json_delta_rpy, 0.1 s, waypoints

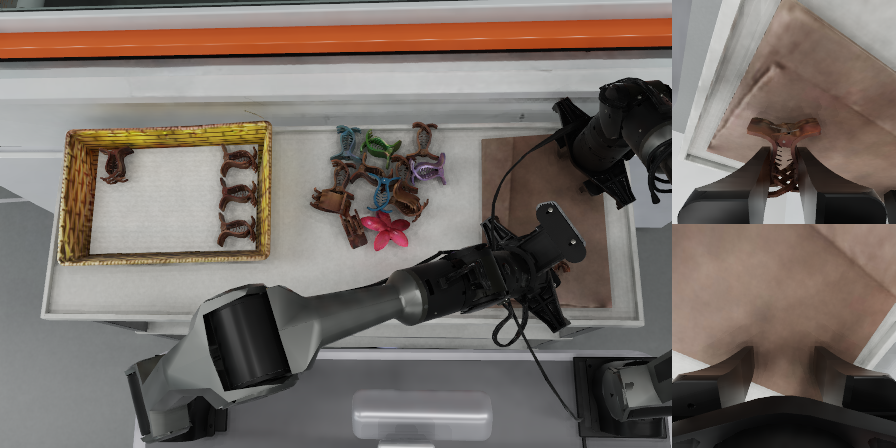R 310 -270 -60, 4 2 -100, 90 44 4, 51. L 160 -202 -34, 18 -52 -83, 88 46 -9, 19. Camera 3 0 846, 25 8 -96, -2 -100 -9

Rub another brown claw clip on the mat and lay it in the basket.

{"right": {"position": {"x": -10.0, "y": -1.8, "z": -2.0}, "rotation": {"roll": -0.3, "pitch": 2.0, "yaw": 1.1}, "grip": 0.58}, "left": {"position": {"x": 30.2, "y": 9.5, "z": 0.0}, "rotation": {"roll": -1.5, "pitch": 0.3, "yaw": -0.5}, "grip": 0.00}}
